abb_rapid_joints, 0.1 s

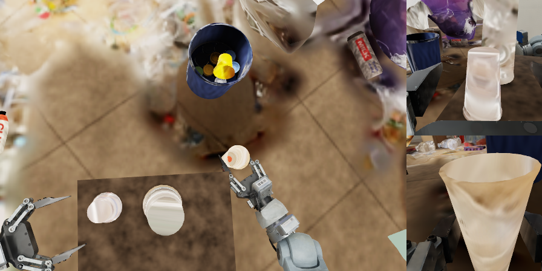R joints -77 74 23 52 13 42 -31, 367 -193 61, 84 49 -24, 50 -86 0, 53. L joints 91 -56 -26 -79 -33 -40 72, 229 142 242, 34 -94 -4, -94 -34 0, 91. Camera 300 -3 865, 14 -15 -98, -2 -99 15
T_ROB_R: MoveAbsJ [-77.2,73.8,22.8,51.7,12.7,42.3,-30.5], vmax, fine, tool0;
T_ROB_R: g_MoveTo 53.0;
T_ROB_L: MoveAbsJ [91.2,-56.1,-26.4,-79.0,-32.9,-39.6,72.1], vmax, fine, tool0;
T_ROB_L: g_MoveTo 90.8;

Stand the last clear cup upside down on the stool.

T_ROB_R: MoveAbsJ [-80.8,72.3,23.7,60.2,12.1,37.2,-28.3], vmax, fine, tool0;
T_ROB_R: g_MoveTo 50.9;
T_ROB_L: g_MoveTo 91.9;
